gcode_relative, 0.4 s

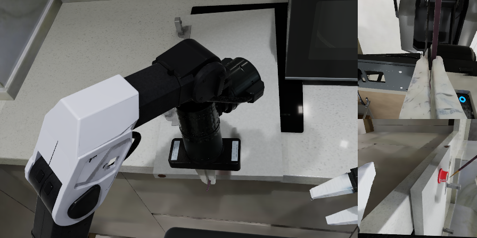R 233 -88 57, -20 92 -35, 9 37 93, 100. L 242 103 134, -13 0 -99, 3 -100 0, 4. Camera -13 12 696, 54 24 -81, 14 -97 -19

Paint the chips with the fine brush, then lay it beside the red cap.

T1 G91 G1 X0.0 Y0.0 Z0.0 A0.0 B0.0 C0.0 S100.9
T2 G91 G1 X0.8 Y-0.8 Z-5.3 A0.0 B0.0 C0.0 S0.0
